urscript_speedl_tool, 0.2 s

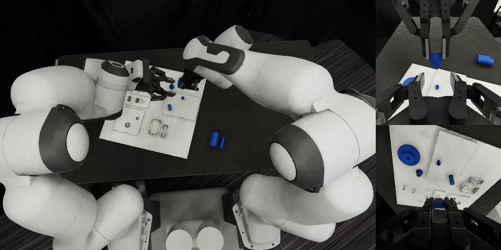R -25 918 458, -55 83 -5, 6 -2 -100, 19. L -73 948 451, 82 56 7, 8 0 -100, 46. Camera 1091, -1 95 30, 100 1 0

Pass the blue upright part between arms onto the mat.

speedl(in_tool([-0.001, 0.000, 0.029, 0.00, 0.00, 0.00]), a=5) # right
rq_move(255) # right
speedl(in_tool([0.000, 0.000, 0.000, 0.00, 0.00, 0.00]), a=5) # left
rq_move(118) # left
